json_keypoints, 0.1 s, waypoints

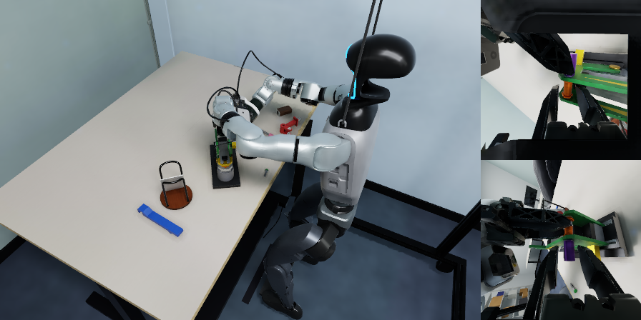R 356 -1 109, 20 92 -34, 32 -39 -87, 30. L 382 30 113, 23 -32 -92, -56 73 -39, 27. Camera -94 711 843, 35 -59 -73, -86 -52 1
{"right": {"points": [332.5, -111.2, 149.1, 348.2, 8.9, 130.1, 364.0, -10.3, 87.0]}, "left": {"points": [353.9, 68.3, 223.8, 368.4, 47.5, 104.1, 394.8, 12.8, 122.8]}}

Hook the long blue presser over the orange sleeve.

{"right": {"points": [329.5, -122.9, 153.0, 345.3, -2.9, 134.0, 360.8, -22.1, 90.8]}, "left": {"points": [351.8, 72.9, 234.4, 365.6, 53.7, 114.0, 393.8, 16.6, 133.8]}}
